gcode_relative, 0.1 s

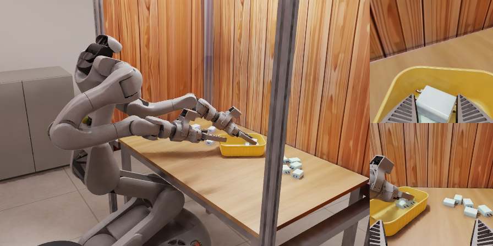R 364 -267 192, 95 -1 -32, -1 -100 3, 119. L 707 -168 51, 73 -38 -58, -46 -89 0, 55. Camera -650 -1434 814, 55 76 -34, 81 -59 0

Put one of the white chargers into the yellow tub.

T2 G91 G1 X0.1 Y-0.1 Z0.3 A0.0 B0.0 C0.0 S70.2
